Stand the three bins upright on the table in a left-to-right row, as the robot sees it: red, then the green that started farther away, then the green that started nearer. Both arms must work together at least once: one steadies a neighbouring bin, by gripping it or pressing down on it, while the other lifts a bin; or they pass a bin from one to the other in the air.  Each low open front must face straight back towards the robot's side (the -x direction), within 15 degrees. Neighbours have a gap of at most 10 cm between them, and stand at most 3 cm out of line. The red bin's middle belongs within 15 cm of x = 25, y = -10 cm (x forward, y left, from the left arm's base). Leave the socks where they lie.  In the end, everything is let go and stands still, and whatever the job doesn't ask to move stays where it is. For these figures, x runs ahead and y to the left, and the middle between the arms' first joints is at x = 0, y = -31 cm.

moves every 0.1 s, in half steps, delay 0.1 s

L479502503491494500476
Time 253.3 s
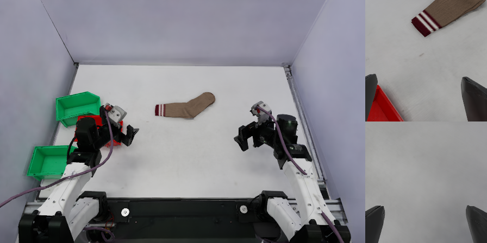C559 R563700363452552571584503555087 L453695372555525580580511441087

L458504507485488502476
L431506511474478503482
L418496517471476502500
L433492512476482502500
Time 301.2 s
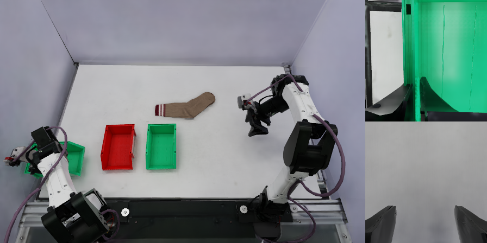C559 R568703368436576494497506600062 L382714325436577500496496600003

R495490498
R497494502
R500498504
R501498506
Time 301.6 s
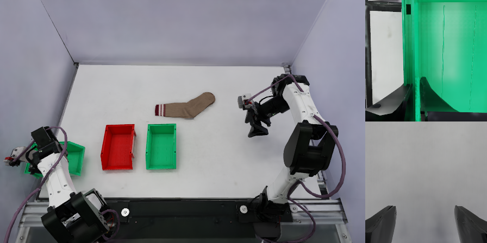C559 R567702367434575493497507600062 L382714325436577500496496600003

R501500506
R501500506
R500500504
R500500504
R500500504
R502500503
R502502503
R501502502
hold
L517480509502506499498
L533460518503512496498
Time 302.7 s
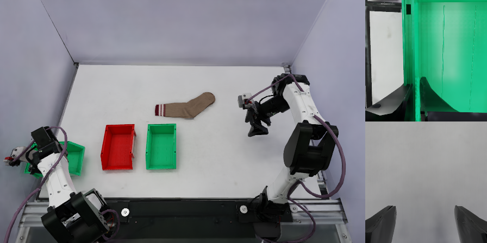C559 R567701367434575494498507600062 L382714326436577501496496600003

L560430528504522495498
L581412526505524493498
L601410521501528490498
L610418512498528488498
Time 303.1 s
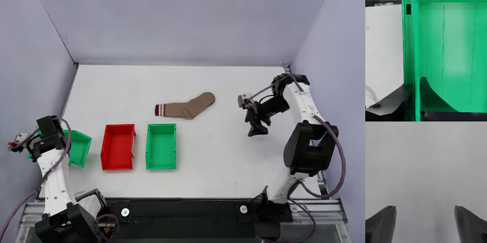C559 R567701368434575494498506600062 L390701335437576515512490599003

L603442500491524489498
L591464490489520492498
L577476486486516496498
L548490480487506498498
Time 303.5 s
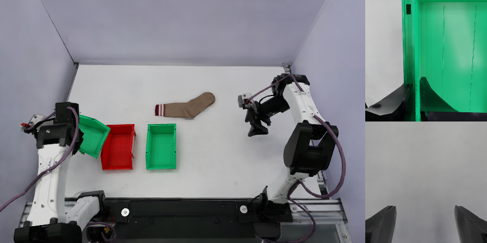C559 R567701368434575494498506600062 L407689341445577531533486593003

L547486485491506500498
L551486492492508502498
L567480501493518504498
L547488499495510503498
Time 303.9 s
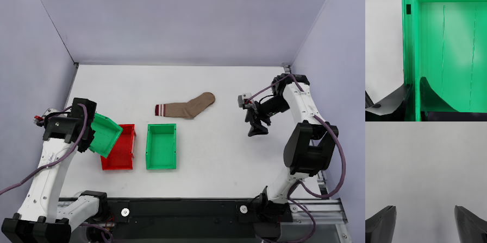C559 R567701368434575494498506600062 L418685343450579536543487589003

L543492494495508503498
L546494492496510505498
L564488500495518507498
L547494499497512506498
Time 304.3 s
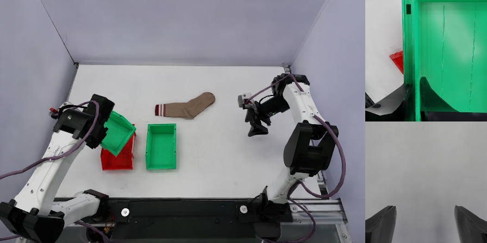C559 R567701368434575494498506600062 L429683346455579542554487583003

L543496499497510506498
L543498499498510508498
L560492505498516508498
L545496502498512508498
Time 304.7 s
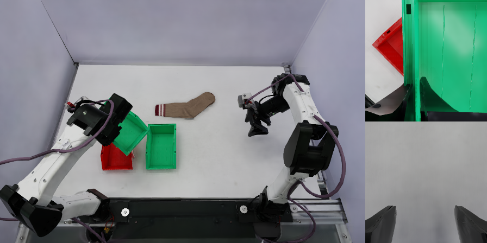C559 R567701368434575494498506600062 L441681349461579547564487576003

L542500502498510508498
L544500501499512510498
L561498507501518511498
L543500503499514510498
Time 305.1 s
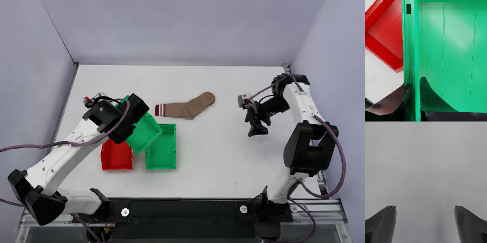C559 R567701368434575494498506600062 L452681351466578552572487568003

L542504506500512509498
L549502509502514508498
L567502513502520508498
L553504509502516508498
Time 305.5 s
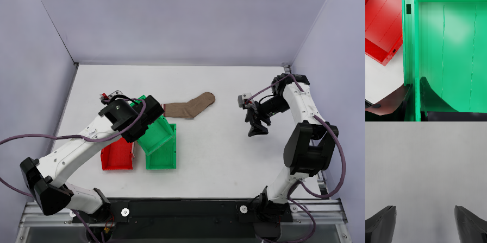C559 R567701368434575494498506600062 L462681352470578555580489560003

L550508511502516508498
L552508510502518508498
L568508515505524509498
L553508512504518507498
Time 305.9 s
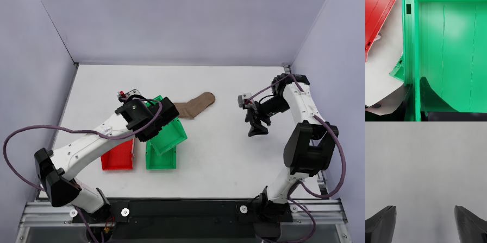C559 R567701368434575494498506600062 L474682354476578558585488551003

L553516512503520510498
L553518514502520508498
L569522516504524507498
L553518512504520507498
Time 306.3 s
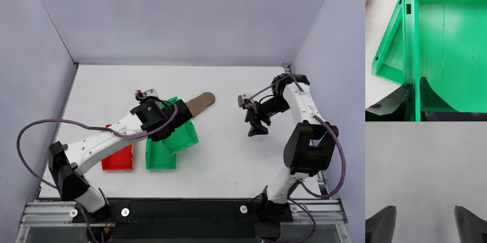C559 R567701368434575494498506600062 L485685356482577561591489541003

L553526512504520507498
L553528514503522505498
L566538516503526505498
L553532512501520506498
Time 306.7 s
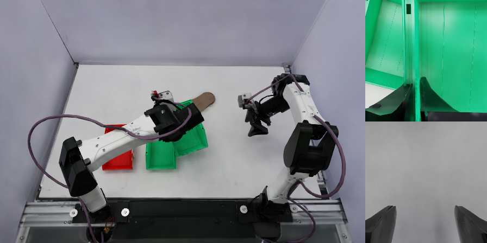C559 R567701368434575494498506600062 L495689357488576564595490530003

L551542508500520504498
L549550509499520503498
L558562509497524504498
L542558502496520505498
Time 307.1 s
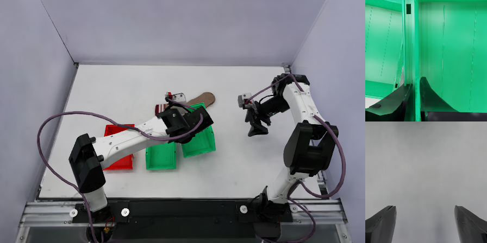C559 R567701368434575494498506600062 L504694360494575566598490520003

L536574498492520507498
L530582497492520507498
L534590499494522506498
L526578497494518506498
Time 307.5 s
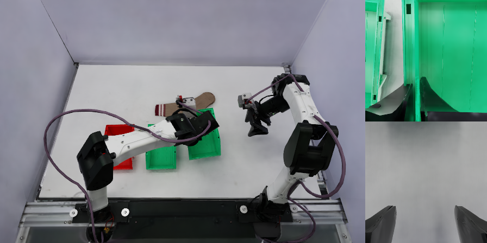C559 R567701368434575494498506600062 L511703361499575566599492511003

L520574495493516504498
L516564496495512503498
L511562496497510502498
L506564494495510503498
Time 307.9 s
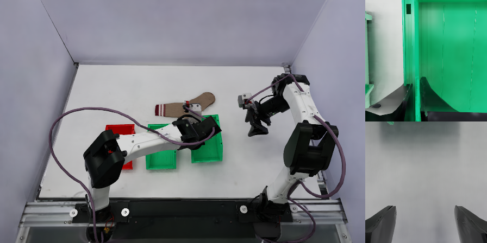C559 R567701368434575494498506600062 L515712362503576565600493504003

L500550491495508503498
L497542490495506503498
L495536491495504503498
L492540491495502503498
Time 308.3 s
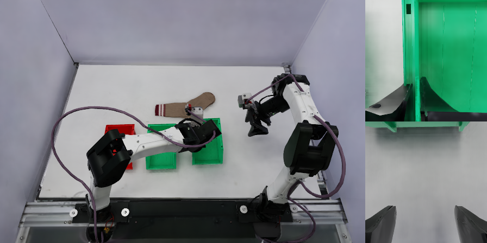C559 R567701368434575494498506600062 L516717362505576565600493501003

L489544488493502504498
L489544488494502506498
L489542488494502506498
L489540488494502506498
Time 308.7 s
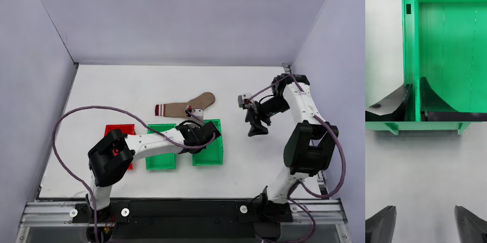C559 R567701368434575494498506600062 L517720362505576565600493500003

L486536487493502504498
L486530487493500504498
L486524487493500504498
L485522490496500505498
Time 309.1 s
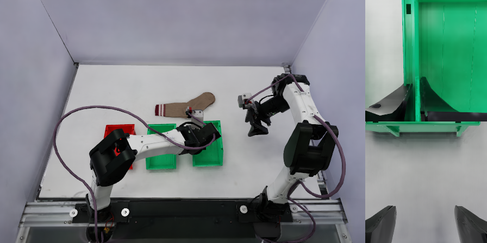C559 R567701368434575494498506600062 L517721362505576565600493500003

L485522490496500505498
L485522490494500506498
L485520490494500506498
L491512491
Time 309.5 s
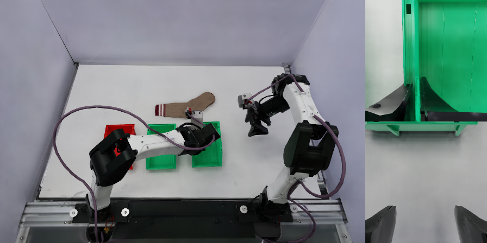C559 R567701368434575494498506600062 L516723362505576565600493500003

L492508493
L494506497
L494504497
L494504497
L495504496
L495504496
L495504496
L494504497
L494504497
L495504496
L495504496
L495504496
L496504497
L496504497
L497502499
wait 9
L499502498500500500540
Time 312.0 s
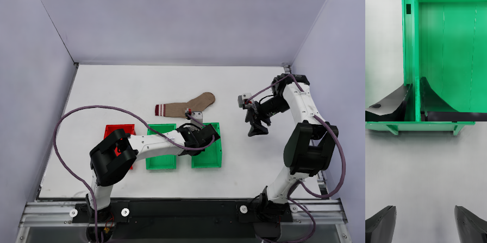C559 R567701368434575494498506600062 L516724361505577564600494500003

L499502498500500500540
L500500500502500499540
L512490509506500494522
L517484514507500492518
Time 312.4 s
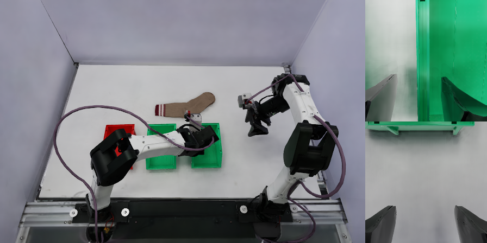C559 R567701368434575494498506600062 L513726359501579561600498500048

L517484514507500492510
L516486512507500492500
L513486511507500492500
L509488509506500494500
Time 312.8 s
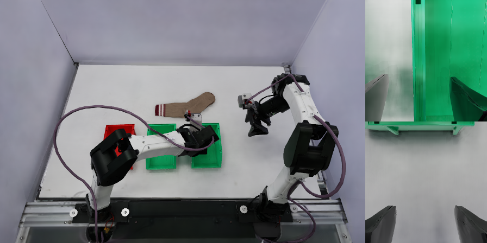C559 R567701368434575494498506600062 L515726360503579562600496500062

L504462500
L500436491
L495394482
L496352477
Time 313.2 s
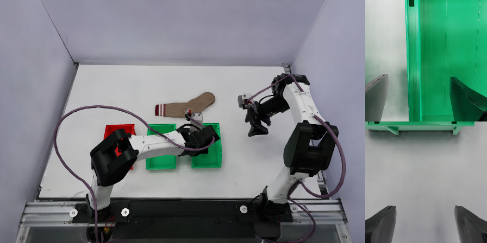C559 R567701368434575494498506600062 L516724360504578562600496499062

L493346476
L484364475
L472420479499496507500
L468464484497496511500
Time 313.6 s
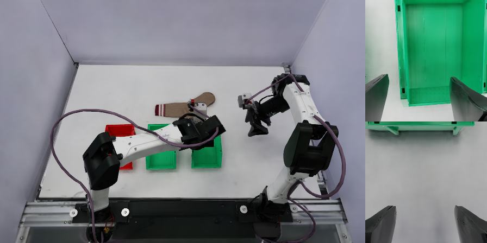C559 R567701368434575494498506600062 L519703358509576564599490498062

L471486489497496511500
L478488494498496505500
L485484497
L490484499
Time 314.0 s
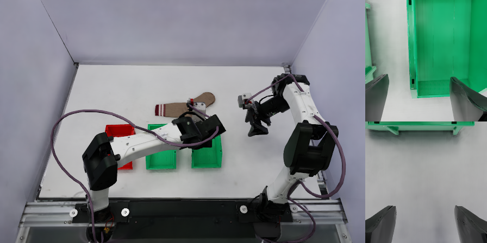C559 R567701368434575494498506600062 L516702356505578563600494498062

L493482499
L496482500
L498484501
L498490501
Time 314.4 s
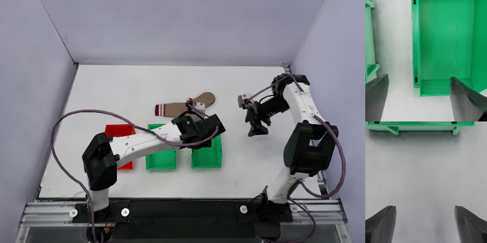C559 R567701368434575494498506600062 L515701356504578563600495500062

L500496500
hold
hold
hold
